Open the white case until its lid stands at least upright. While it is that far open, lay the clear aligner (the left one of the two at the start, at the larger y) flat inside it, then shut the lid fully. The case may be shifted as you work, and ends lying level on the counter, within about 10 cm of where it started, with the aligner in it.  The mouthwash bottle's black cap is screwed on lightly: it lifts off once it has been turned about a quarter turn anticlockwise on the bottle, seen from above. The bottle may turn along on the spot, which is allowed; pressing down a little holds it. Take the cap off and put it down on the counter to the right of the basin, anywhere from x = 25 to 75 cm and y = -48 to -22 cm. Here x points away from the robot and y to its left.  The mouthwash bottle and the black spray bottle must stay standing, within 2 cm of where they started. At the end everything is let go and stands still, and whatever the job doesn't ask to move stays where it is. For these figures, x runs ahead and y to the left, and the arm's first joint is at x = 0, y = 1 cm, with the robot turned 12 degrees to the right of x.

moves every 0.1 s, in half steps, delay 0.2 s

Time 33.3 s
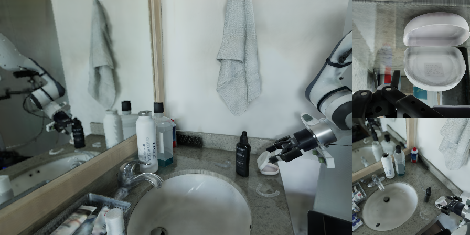C516 R585590421421556524470499405087e621458334

R502496498
R502496498
R502496498
R502496498
R500496498
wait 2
R500500496
R500502496
R500502494
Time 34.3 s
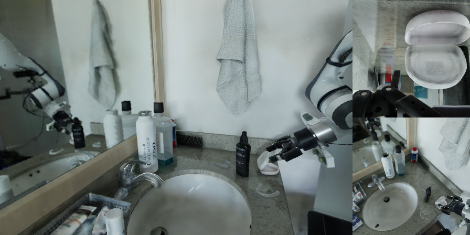C516 R585589421421556525470500405087e621458334

R500502494
R500502496
hold
hold
hold
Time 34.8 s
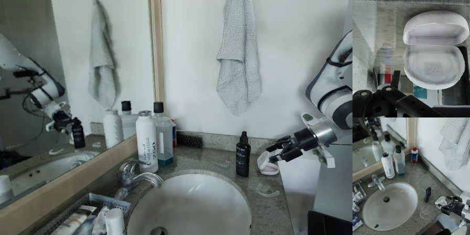C516 R585589420421556525470500405087e621458334

hold
R494510502
R490520502
R486526504
R486526504
R486528506
R486530508
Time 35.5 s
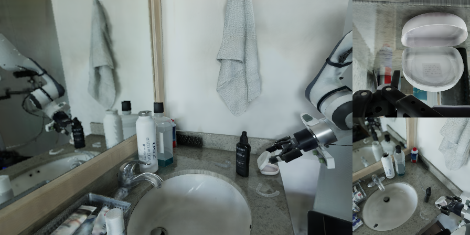C516 R584590420421557525469499405087e620458334

R486532510
R486532510
R486532512
R488528514
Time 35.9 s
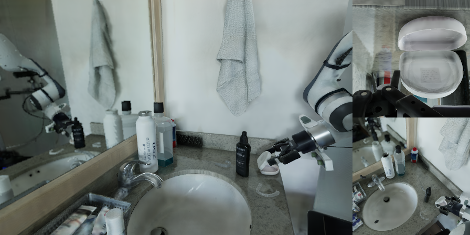C516 R583592419421557525469498405087e620459335

R490524514
R494520516
R494516516
R494516516
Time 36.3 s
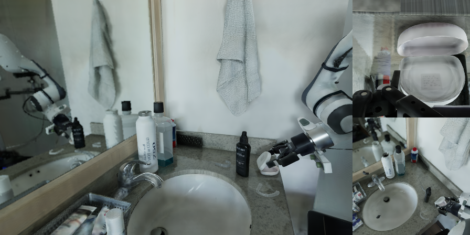C516 R582594419421557524469498405087e620459337

R494514516
R496514514
R498512510
R500508508
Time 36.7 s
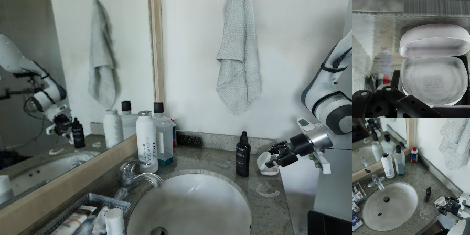C516 R581595420421557525470499405087e620460338

R500502504
hold
R502496498
R502494498
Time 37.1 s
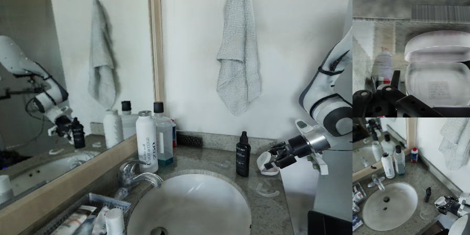C516 R581596421421556524470500405087e621461341

R502494498
R502494498
R502496498
R502494498
R502494498
R502496498
R502496496
R500496496
R500498496
R500498494
R500500494
R500500494
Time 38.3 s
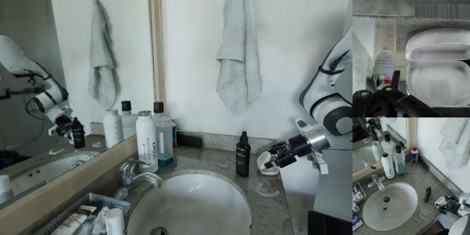C516 R581596422421556525470500405087e621461340

hold
hold
hold
hold
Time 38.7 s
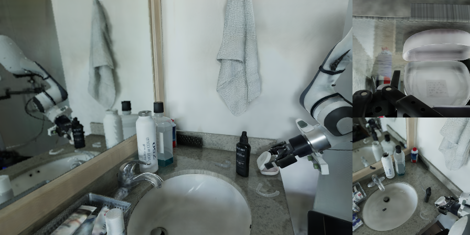C516 R581596421421556525470500405087e621461340

hold
R498500502500498502476
R498500502500498500476
R498500502500498500479
R500500502500500500483
